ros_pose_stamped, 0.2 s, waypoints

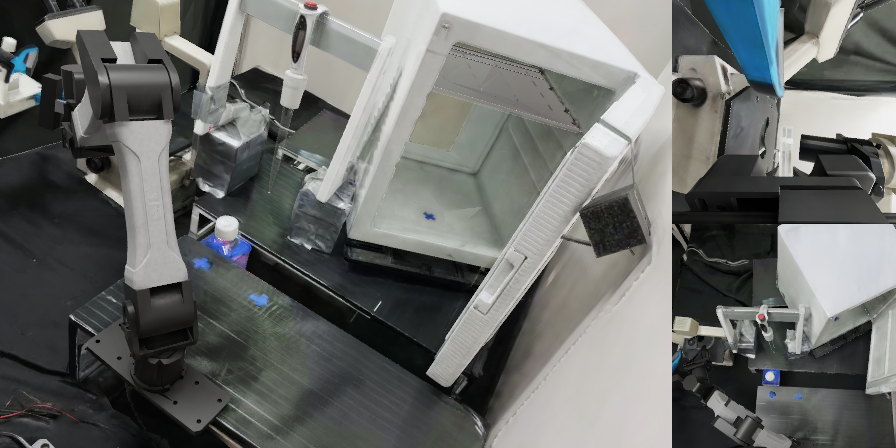R 361 400 88, 88 41 -23, 21 10 97, 18. Camera -374 -297 685, 75 26 -60, 51 -82 27
pose: {position: {x: 0.3611, y: 0.4003, z: 0.0884}, orientation: {x: 0.419, y: 0.664, z: 0.523, w: 0.332}}
gripper: {position: 0.0180}

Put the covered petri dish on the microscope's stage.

pose: {position: {x: 0.3666, y: 0.4106, z: 0.0651}, orientation: {x: 0.414, y: 0.687, z: 0.504, w: 0.321}}
gripper: {position: 0.0127}
